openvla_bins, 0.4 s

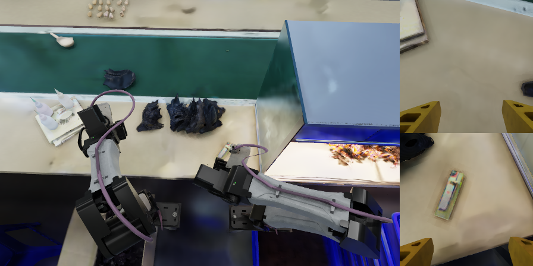R 108 111 743, 16 -23 96, 95 29 -9, 63. L -325 -13 804, -28 -19 94, 93 -28 22, 53. Camera 810, 0 -44 -90

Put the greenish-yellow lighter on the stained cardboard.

136 132 117 121 117 116 173 159 133 127 124 138 145 141
